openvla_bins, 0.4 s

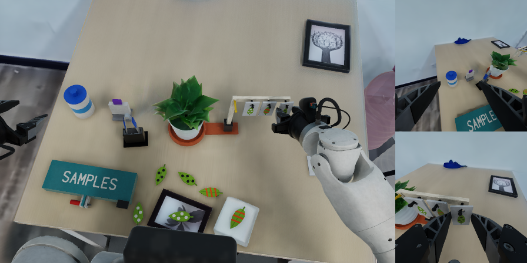R 241 -53 937, -20 -44 88, 98 -16 14, 37. L -393 -45 802, 39 -40 83, 89 41 -21, 80. Camera 988, 0 -43 -90

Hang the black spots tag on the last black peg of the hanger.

128 127 129 128 127 127 159 128 128 128 128 128 128 255
